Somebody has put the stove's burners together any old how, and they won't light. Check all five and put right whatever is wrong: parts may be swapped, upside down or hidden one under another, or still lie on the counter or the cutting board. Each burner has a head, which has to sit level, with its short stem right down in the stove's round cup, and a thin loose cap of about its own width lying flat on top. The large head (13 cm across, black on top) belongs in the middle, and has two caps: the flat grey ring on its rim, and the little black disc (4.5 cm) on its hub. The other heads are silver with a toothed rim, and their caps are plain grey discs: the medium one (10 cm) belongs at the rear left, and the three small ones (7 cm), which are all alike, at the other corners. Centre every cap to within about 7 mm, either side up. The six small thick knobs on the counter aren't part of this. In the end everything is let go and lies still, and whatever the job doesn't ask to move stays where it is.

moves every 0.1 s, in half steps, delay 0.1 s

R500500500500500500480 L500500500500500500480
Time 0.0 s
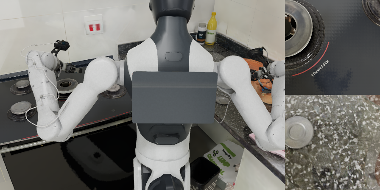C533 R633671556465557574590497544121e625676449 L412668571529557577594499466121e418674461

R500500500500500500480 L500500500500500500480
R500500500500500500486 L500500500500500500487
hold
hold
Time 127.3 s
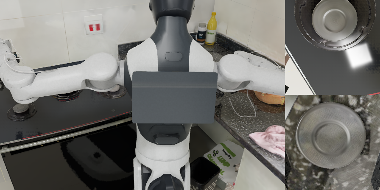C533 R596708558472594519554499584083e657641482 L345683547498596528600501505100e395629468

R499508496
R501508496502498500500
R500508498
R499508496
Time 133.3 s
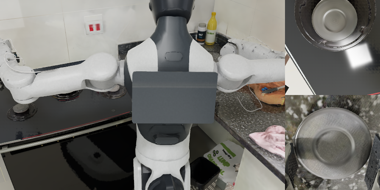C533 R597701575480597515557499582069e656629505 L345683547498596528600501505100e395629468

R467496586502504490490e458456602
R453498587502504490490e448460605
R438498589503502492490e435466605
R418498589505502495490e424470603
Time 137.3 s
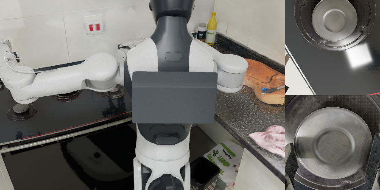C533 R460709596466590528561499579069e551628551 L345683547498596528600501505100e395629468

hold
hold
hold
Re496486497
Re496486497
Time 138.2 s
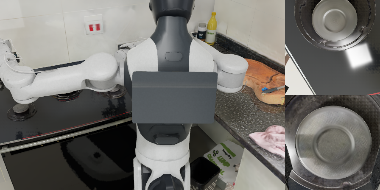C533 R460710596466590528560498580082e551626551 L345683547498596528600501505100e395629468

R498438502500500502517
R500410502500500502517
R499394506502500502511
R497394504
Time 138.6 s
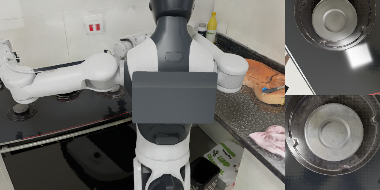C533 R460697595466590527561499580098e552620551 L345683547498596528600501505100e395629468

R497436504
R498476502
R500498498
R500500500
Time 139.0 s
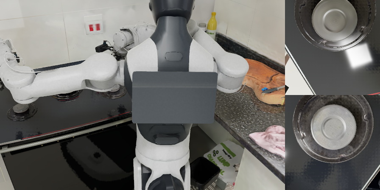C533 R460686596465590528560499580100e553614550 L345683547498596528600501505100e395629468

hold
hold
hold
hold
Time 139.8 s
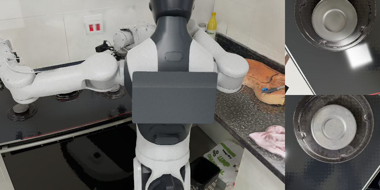C533 R460686596465590528561499580100e553613550 L345683547498596528600501505100e395629468

hold
hold
hold
hold
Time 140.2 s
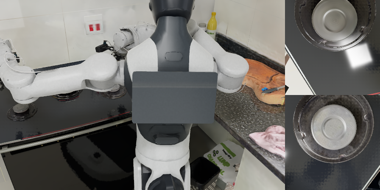C533 R460686596465590528561499580100e553613550 L345683547498596528600501505100e395629468

hold
hold
hold
hold
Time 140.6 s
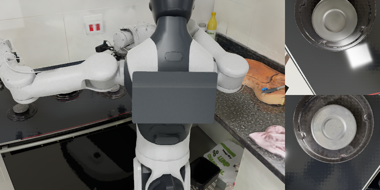C533 R460686596465590528561499580100e553613550 L345683547498596528600501505100e395629468

done
